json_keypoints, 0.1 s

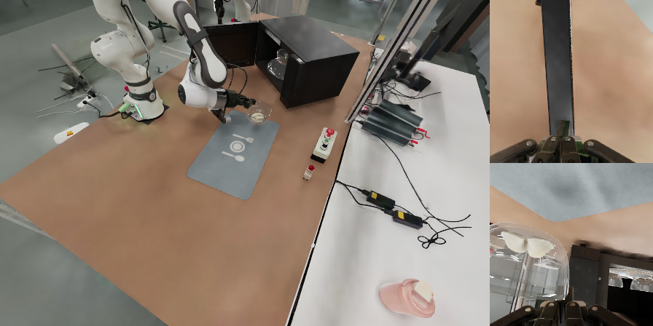R 516 -341 158, 49 78 -40, -87 46 -17, 6. L 112 23 300, 0 0 -100, -72 69 0, 0. Camera 830 -1097 772, -23 55 -80, 88 47 6
{"right": {"points": [457.3, -434.6, 206.3, 527.1, -347.4, 160.5, 504.1, -335.2, 156.1]}, "left": {"points": [111.7, 22.6, 419.8, 105.1, 29.5, 299.8, 119.5, 15.7, 299.8]}}

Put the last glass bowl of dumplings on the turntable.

{"right": {"points": [443.0, -376.4, 208.2, 505.8, -284.3, 162.6, 487.9, -276.0, 159.2]}, "left": {"points": [111.2, 24.5, 412.8, 103.6, 32.3, 292.9, 118.2, 18.3, 292.7]}}
